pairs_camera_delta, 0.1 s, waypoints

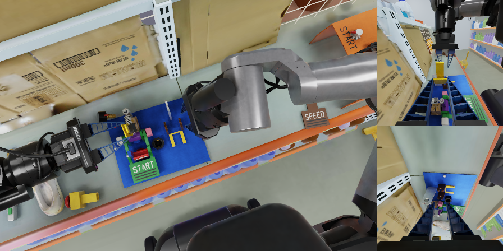R -8 -16 738, -34 12 93, 31 95 -1, 28. L -151 15 680, 91 -36 19, 37 93 -1, 30. Camera 846, 0 -19 -98

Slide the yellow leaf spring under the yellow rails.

R: position x=-7 y=+4 z=-1 rotation rx=-0.1 ry=+0.0 rz=-0.4 grip=-1 | L: position x=+0 y=+0 z=+0 rotation rx=-0.1 ry=+0.1 rz=+0.0 grip=-30
